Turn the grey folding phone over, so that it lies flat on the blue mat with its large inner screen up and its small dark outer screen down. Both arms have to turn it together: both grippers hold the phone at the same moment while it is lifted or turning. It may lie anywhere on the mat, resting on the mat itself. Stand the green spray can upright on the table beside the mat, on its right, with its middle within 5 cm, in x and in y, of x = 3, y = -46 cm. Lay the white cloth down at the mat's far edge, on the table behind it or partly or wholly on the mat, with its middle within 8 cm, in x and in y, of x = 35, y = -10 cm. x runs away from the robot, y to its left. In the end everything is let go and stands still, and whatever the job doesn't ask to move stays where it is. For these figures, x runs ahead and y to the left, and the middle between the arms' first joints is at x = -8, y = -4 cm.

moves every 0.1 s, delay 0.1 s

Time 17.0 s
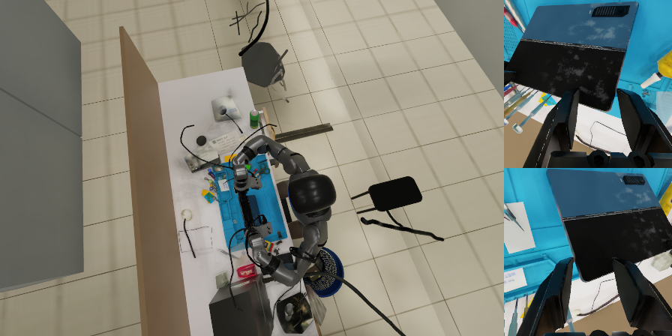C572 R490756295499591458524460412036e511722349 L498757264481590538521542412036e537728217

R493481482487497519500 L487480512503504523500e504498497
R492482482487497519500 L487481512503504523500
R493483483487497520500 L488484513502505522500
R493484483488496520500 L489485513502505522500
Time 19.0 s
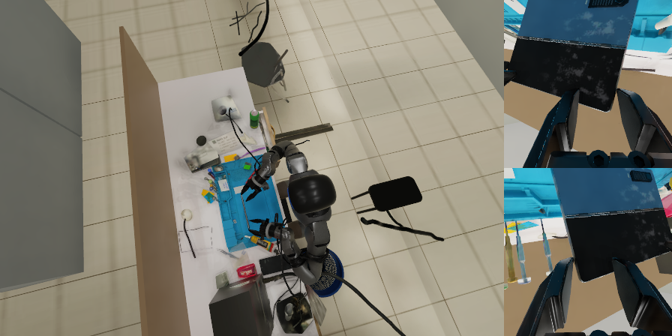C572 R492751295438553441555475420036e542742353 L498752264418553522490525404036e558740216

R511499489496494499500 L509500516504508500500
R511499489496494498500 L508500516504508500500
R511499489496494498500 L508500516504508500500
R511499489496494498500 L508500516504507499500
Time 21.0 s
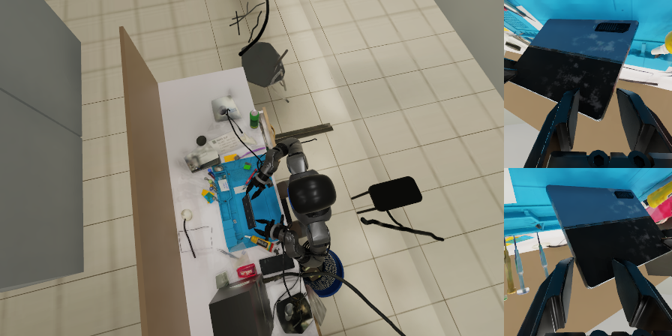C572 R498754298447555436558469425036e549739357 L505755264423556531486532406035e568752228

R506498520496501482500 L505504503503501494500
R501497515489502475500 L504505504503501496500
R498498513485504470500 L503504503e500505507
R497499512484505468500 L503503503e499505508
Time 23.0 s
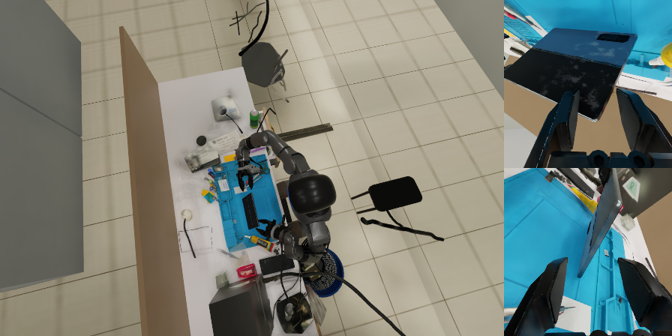C572 R497761305516534407427440466047e517722355 L507756265427559533487535407035e567755233

R500509499498507478500
R499505500499504490500
R500504502e503503502
R500503502
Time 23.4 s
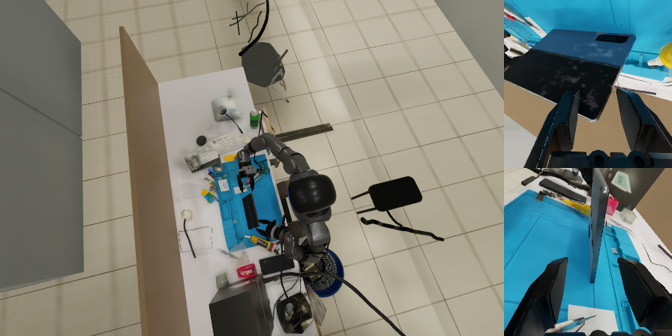C572 R497763304516524404410462476047e516725353 L507756265427560533487535407035e567755233

R500502501
R501503500
R501503501
R500502502
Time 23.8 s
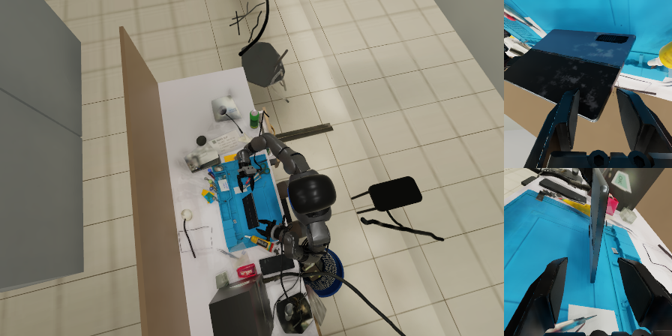C572 R497763304516524404410462476047e517726353 L507756265427560533487535407035e567755233

hold
hold
hold
hold
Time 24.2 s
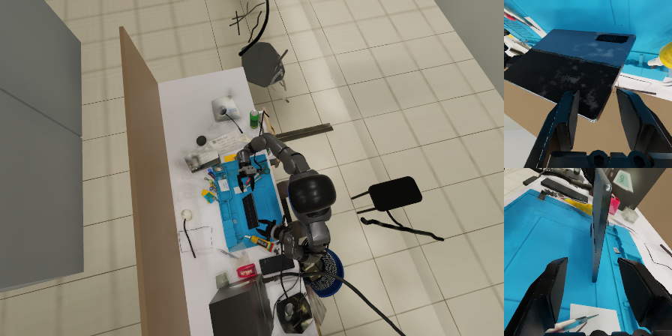C572 R497764304516525404411463475047e517726353 L507756265427560533487535407035e567755233

hold
R499503485
R498507469
R503509467
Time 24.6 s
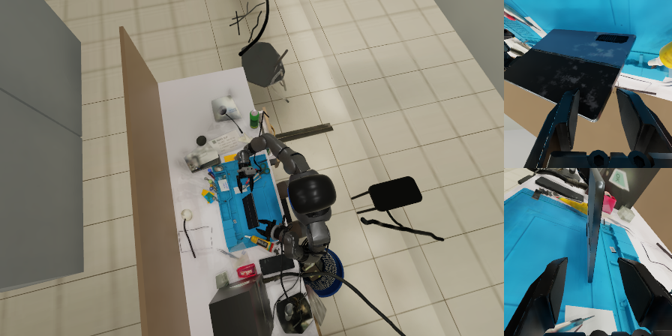C572 R496764302514524404410462478047e516726353 L507756265427560533487535407035e567755233

R506509474
R505505486501499500460
R503501493500498500460
R501499497500499500467
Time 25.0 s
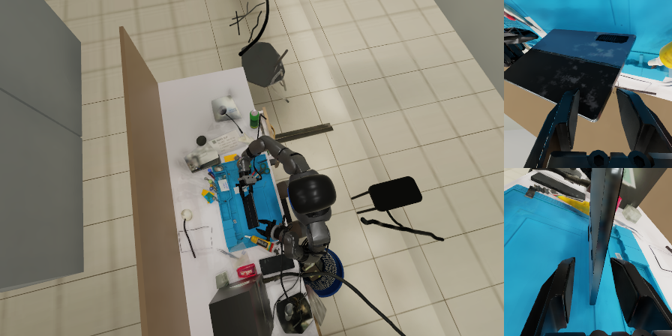C572 R497767294515526404410463476023e514727350 L507756265427560533487535407035e567755233

R500498498500499500487
R503499498500498500495
R503499498500498500495
R503499499500498500495
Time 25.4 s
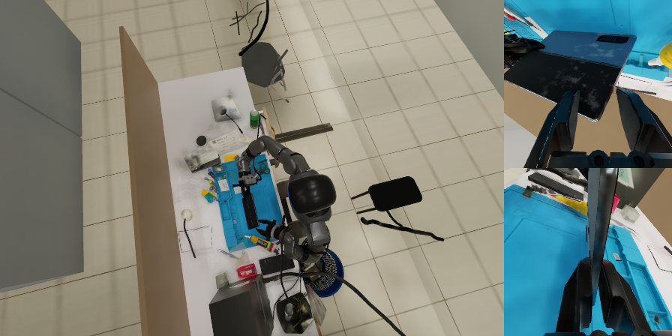C572 R496767294514525404410463477006e514727350 L507756265427560533486535407035e567755233

R502499499 L507496491501500496500
L513492481502500492500
L512492482512499488500
L507493490523498486500
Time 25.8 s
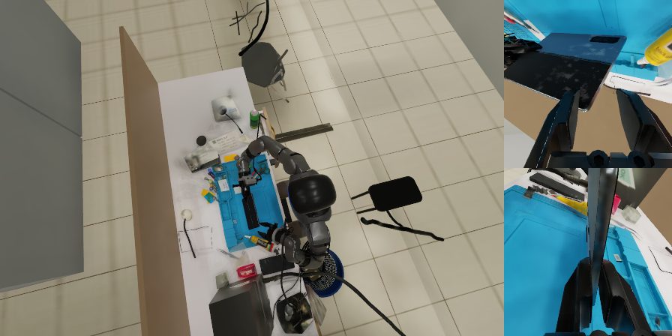C572 R497766293515526405410463476006e514727350 L510755261430563534488537408035e568752227

L503494494529496485504e507496497
L502494493529496484500e506497497
L500495492530495485505
Re504503502 L500495491530495485500
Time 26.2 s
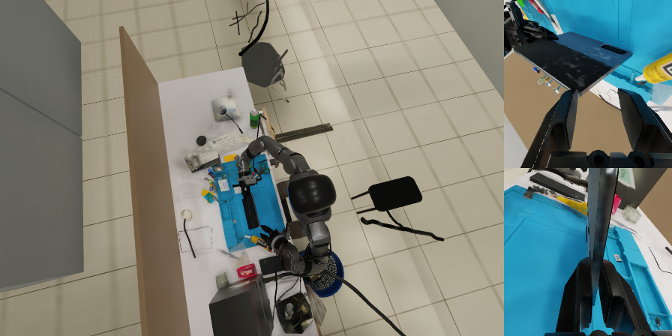C572 R497766293515526405410463476006e514727350 L511753259441561552501565424038e571749224

Re504503502 L501497492530496485500
R498500499 L500497492529497485500
R498499499 L499500493527496481506
L499503495524496478505
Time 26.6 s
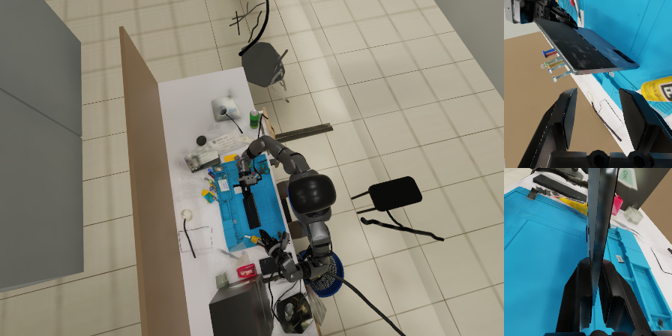C572 R497766293516525405410463475006e515727350 L511752256446551567516584449040e572748223

L497504497522495475505
L496504499522494475500
L496505500521494474500
L497505501521495474500
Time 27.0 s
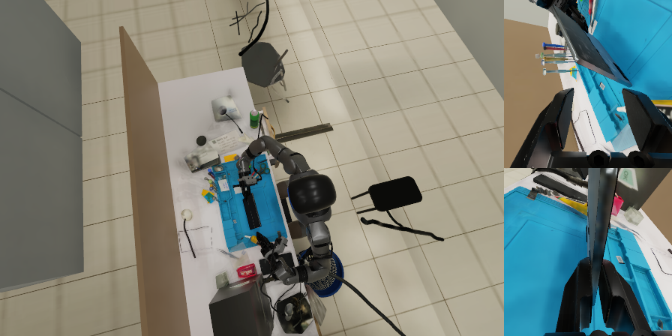C572 R497766293517526405411463474006e515727350 L510754255457544579547586478046e571745220

L497505501521495474500
L497505502521495475500
L497504503520494475500
L497503503520495475500
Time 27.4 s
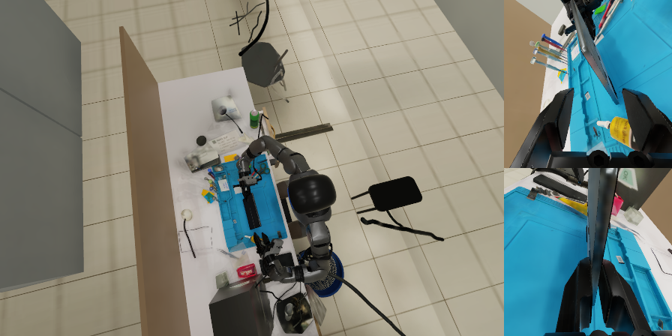C572 R498766293517525405411463475006e515727351 L509756256464534587572569503046e569744219

L498503504520495474500
L497503504521495475500
L499501503514496484500
L499499500506498493500
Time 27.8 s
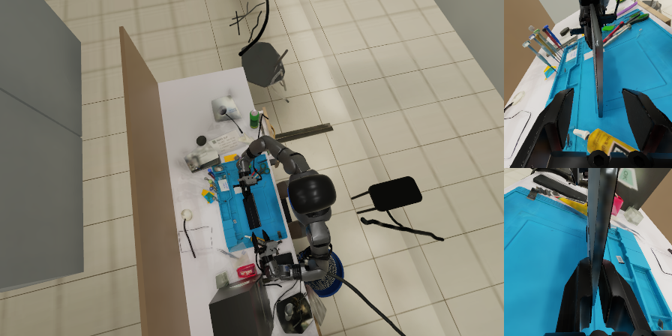C572 R498766293517525405411463475006e515727351 L508758258467523592588542521046e568745220

L500498499
L500497499
L500497499
L500497499
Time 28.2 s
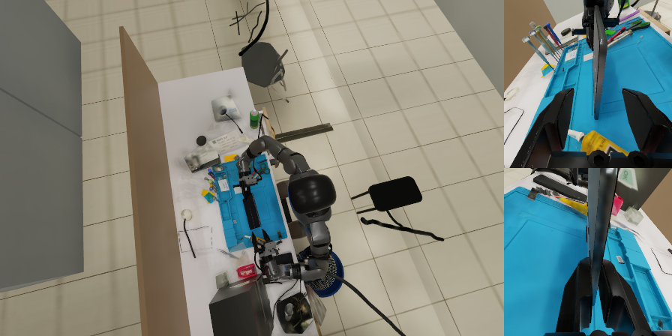C572 R498766293517525405411463475006e515727351 L508759258467522592590537523046e568745220

L499497498
L499498498
L499499499
hold
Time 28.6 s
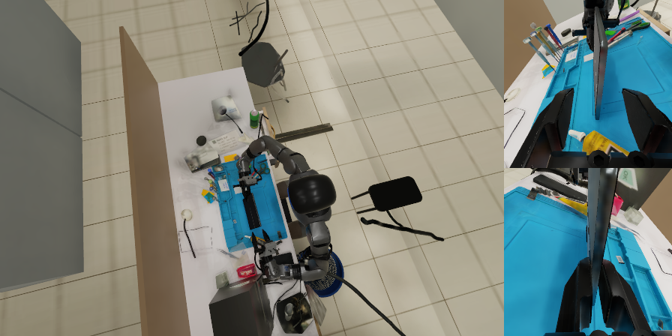C572 R498766293517525405411463475006e515727351 L508758258467522592590537523046e568745220

hold
L496502511
L492505523
L491508527
L493509525
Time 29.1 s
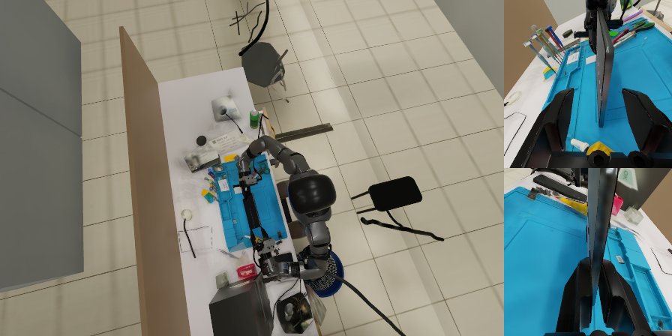C572 R498766293517525405411463475006e515727351 L506758262467521592589538524046e567746221

L497506515500500499460
L500504508500501499460
L501502503500501499467
L500502503500500499486
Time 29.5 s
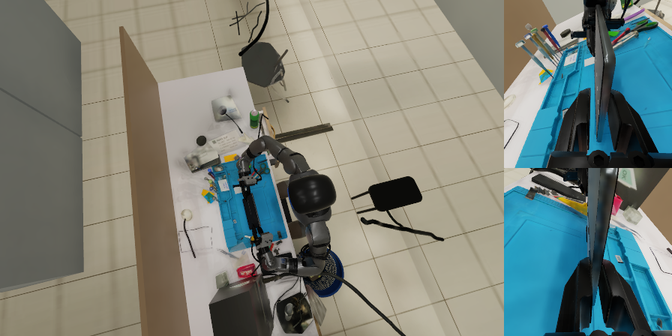C572 R497766293516525405410463476006e515727351 L505760267467522592590538523010e566748222

R502501500 L499500502500500500495
R502500500 L499500502500500500494
L499500502500500500494
R502496500498500508495 L502496502498500508494
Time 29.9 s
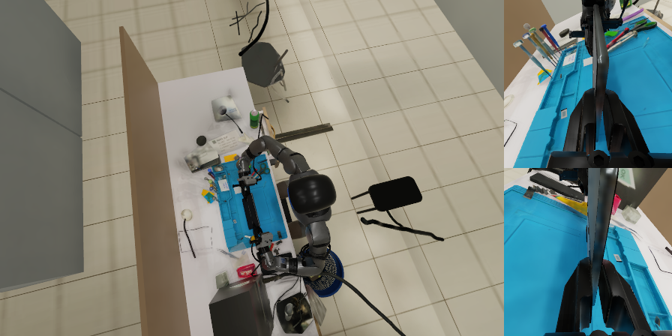C572 R497766293515526404410463476006e515727351 L505760267467522592590538523006e566748223

R503491500496500516495 L504493502496500516494
R503488499494499522495 L505490502495500523494
R502487498494499524495 L504489501495500524494
R503488498494498524495 L504490501494500525494
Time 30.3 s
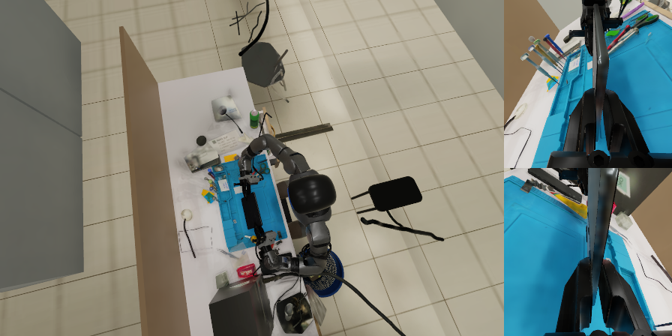C572 R497764294510524403418447478006e517727353 L506758268464520591582554520006e568749224

R503488498494498525495 L504490501494500525494
R503489499494498525495 L504492501494500525495
R503490498494498525495 L504493501495500525494
R503491498494498525495e516515502 L504494500495500524494
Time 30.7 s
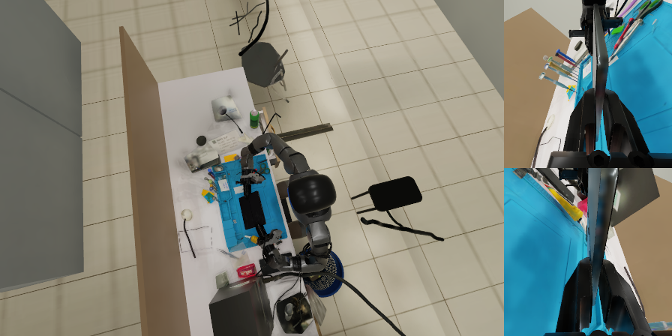C572 R497761294504519402436425483006e521728355 L508756268459516590563576515006e570750226

R503492498495498525495e516517500 L504495500495500524494
R502492498494498525495 L504496501495500524494
R503493499495498525495 L503497501495500525494
R504495499495498525495 L504499501495500524494
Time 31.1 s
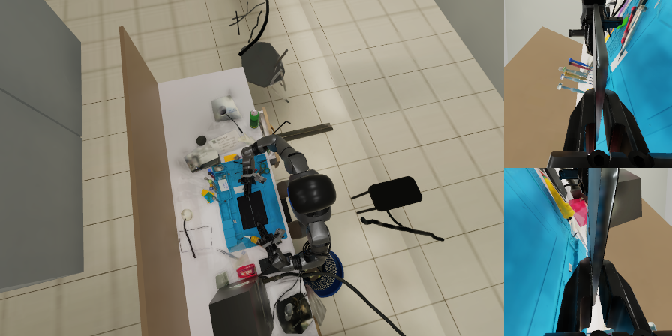C572 R497759294499512401461409489006e526734355 L509755268455511589539592509006e570753230

R505495499495498525495 L504499502495500524494
R505497499495498524495 L504500501495501524494
R505498499495498524495e507504500 L503502501494501523494
R505500499497498516495e503500501 L503502501497501515534
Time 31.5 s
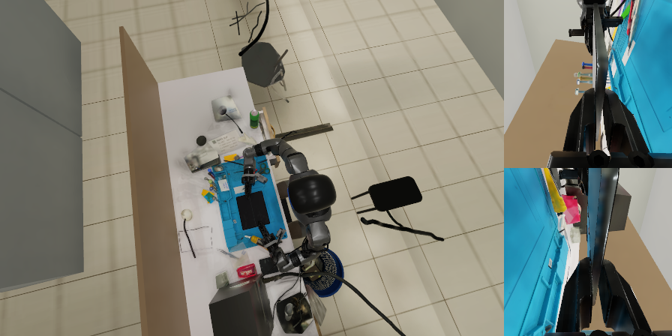C572 R497757294497504400489401496006e530738354 L509755269452503588511599502006e567757237

R505501498499498507495 L503501502499501507535
R503500499 L502500502500501501525
R501495499 L502501502500501500506
R500494499497500501495 L502501502
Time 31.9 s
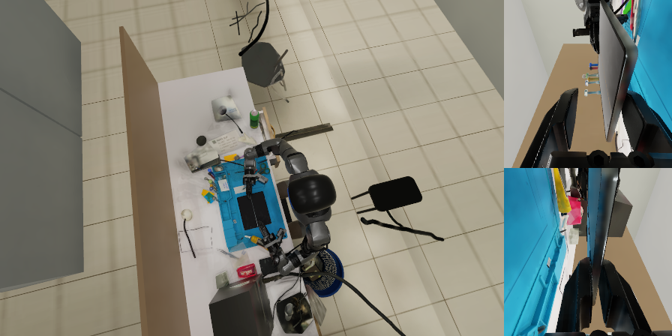C572 R498759294499506400498400494006e531738354 L510755269452500588500600501038e566757238

R500494499497500501495 L502501502
R500495499 L502501501
R500496499 L509501488
R500498500 L515501474
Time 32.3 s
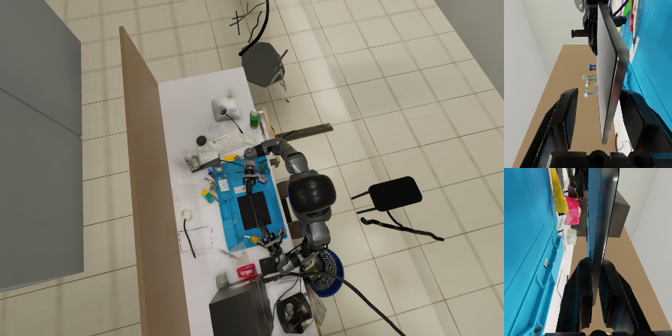C572 R498758294499504400499400496006e531738354 L510754268453499588500600501038e567756236

R500498500 L517503468
R503501499506500502495 L514493469496500498500
R505505498513500503495 L512485469492499498500
R506507498518500505495 L511475470492499499500
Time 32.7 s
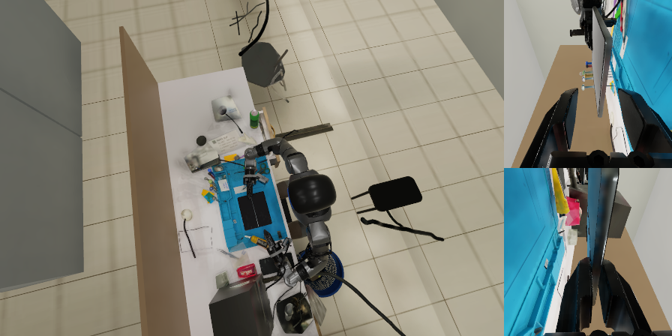C572 R499758294499508400499400492006e532737355 L516755258454505589503600496038e573749225

R506506497518500505495 L510473472492499499500e514457470
R506506497518500506495 L509472470491499499500e512454473
R506505496518500506495 L508472469491499500500
R505505497518501506495 L503479480495498502500
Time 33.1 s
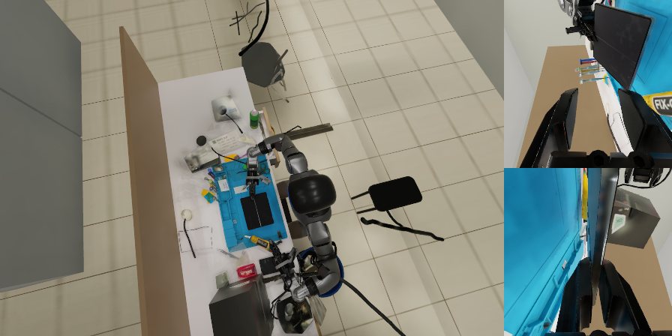C572 R502761293499531405505405469006e534734358 L521747247455519587508598483038e578735215

R505506497518501505495 L500488488498498502500
R503509498511501503495 L498494495
R502512498505500501495 L498496496e502488496
R501507498503501501519 L498497496e503485496
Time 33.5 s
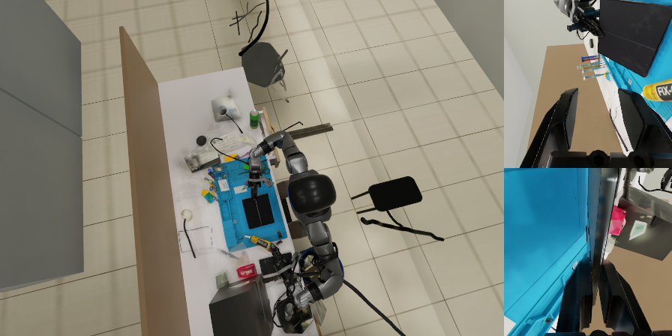C572 R504763293497546411510412454006e535732360 L522743244454519587507598482038e578730213

R500501498504500501519 L498500497
R499505501508500502527 L498499498
R499513504511500502515
R498523506514501503509 Le502487497
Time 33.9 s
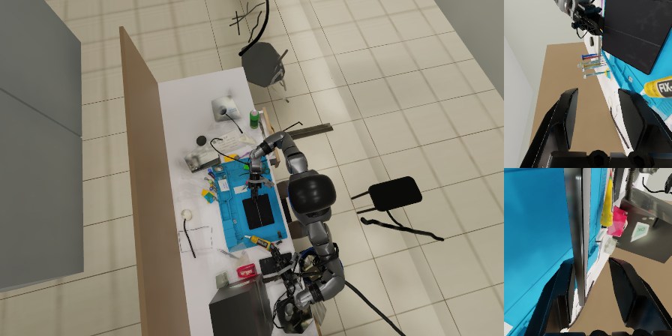C572 R504764292497550413511414450034e534732359 L522743243454520586506598480038e579727212

R498528507515501504500 Le502485497
R498528507515500504500
R498525506515500504500
R497517511510500503500
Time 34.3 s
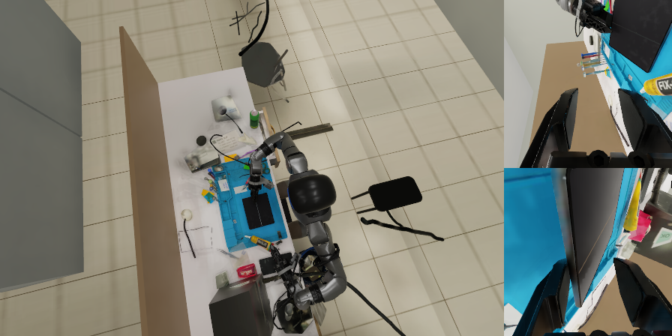C572 R504771293495561421513422439039e534733359 L522743243453521586506598480038e579724211

R496510515506500502500 Le501488498
R496506517504500501500 Le500486498
R495505513504501501500
R496504511503501501500
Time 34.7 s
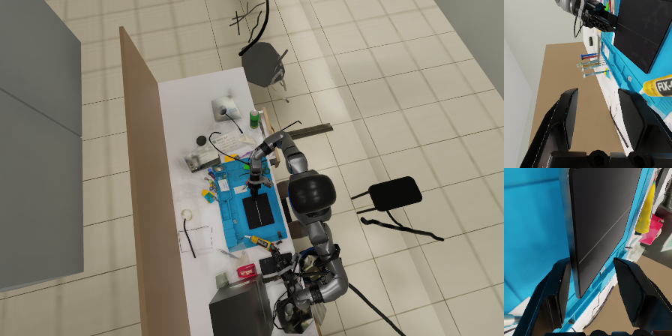C572 R503773297495565424515425435039e534732360 L522743243453521586506598480038e579721211

R496503511503501501500
R495503512503501502500
R495503512503500502500
R495503512504500501500 Le500490499
